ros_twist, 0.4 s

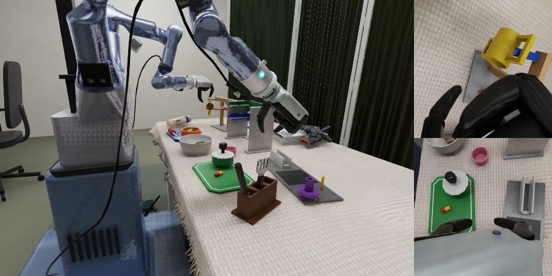R 420 -282 141, -12 53 -84, 99 2 -13, 32, tips -11 71 132, -10 125 138, -16 85 83, -34 84 78, -53 89 76. L 427 355 163, 36 17 -92, 82 40 40, 52, tips 21 59 129, 23 131 136, 23 85 77, 39 86 69, 57 92 62. Camera 102 -782 286, 27 92 -28, 96 -28 0

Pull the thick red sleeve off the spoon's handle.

right_twist: {linear: {x: -0.034, y: 0.144, z: 0.021}, angular: {x: -0.08, y: 0.13, z: 0.04}}
right_gripper: {position: 0.031}
right_thumb: {thumb_x: 0.000, thumb_y: 0.000, thumb_z: 0.000}
right_index: {index_x: 0.000, index_y: 0.000, index_z: 0.000}
right_middle: {middle_x: 0.000, middle_y: 0.000, middle_z: 0.000}
right_ring: {ring_x: 0.000, ring_y: 0.000, ring_z: 0.000}
right_little: {little_x: 0.000, little_y: 0.000, little_z: 0.000}
left_twist: {linear: {x: -0.038, y: -0.014, z: 0.001}, angular: {x: -0.38, y: 0.28, z: -0.01}}
left_gripper: {position: 0.051}
left_thumb: {thumb_x: 0.000, thumb_y: 0.000, thumb_z: 0.000}
left_index: {index_x: 0.000, index_y: 0.000, index_z: 0.000}
left_middle: {middle_x: 0.000, middle_y: 0.000, middle_z: 0.000}
left_ring: {ring_x: 0.000, ring_y: 0.000, ring_z: 0.000}
left_little: {little_x: 0.000, little_y: 0.000, little_z: 0.000}
